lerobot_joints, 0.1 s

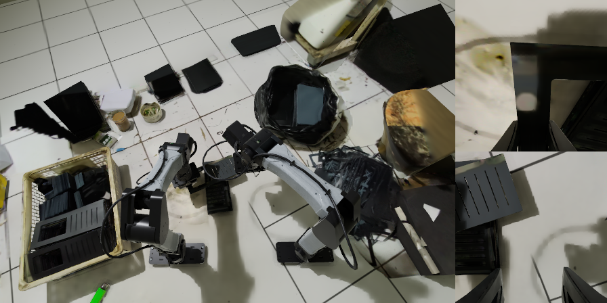R joints 42 93 91 -77 9 34, 259 -29 211, 25 3 -97, 12 -99 0, 44. L joints -7 90 59 -63 1 -33, 246 197 76, -6 -1 -100, 44 -90 -2, 21. Camera -85 28 963, 47 1 -88, -1 -100 -2
{"right_j1.pos": 42.2, "right_j2.pos": 92.6, "right_j3.pos": 91.3, "right_j4.pos": -76.9, "right_j5.pos": 8.6, "right_j6.pos": 34.3, "right_grip.pos": 45, "left_j1.pos": -7.2, "left_j2.pos": 90.1, "left_j3.pos": 59.4, "left_j4.pos": -62.5, "left_j5.pos": 0.9, "left_j6.pos": -33.0, "left_grip.pos": 21}

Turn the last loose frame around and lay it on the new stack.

{"right_j1.pos": 39.2, "right_j2.pos": 88.2, "right_j3.pos": 87.6, "right_j4.pos": -76.2, "right_j5.pos": 10.6, "right_j6.pos": 30.6, "right_grip.pos": 46, "left_j1.pos": -9.3, "left_j2.pos": 92.3, "left_j3.pos": 63.5, "left_j4.pos": -62.2, "left_j5.pos": -0.1, "left_j6.pos": -19.6, "left_grip.pos": 7}
